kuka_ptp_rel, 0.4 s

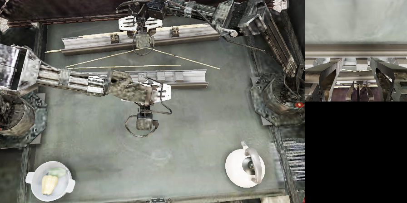R joints -30 44 -35 -2 77 -122, 289 13 54, 5 2 -100, 5 -100 -1, 52. L joints -5 25 -1 28 70 76, 52 9 82, 45 -2 -89, 6 100 0, 52. Camera -283 11 831, 36 -2 -93, -8 -100 0

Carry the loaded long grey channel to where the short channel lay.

R: PTP_REL {A1 -0.03, A2 -0.34, A3 0.62, A4 -0.01, A5 -0.72, A6 -0.36}
R: GRIP(0.0)
L: GRIP(52.7)
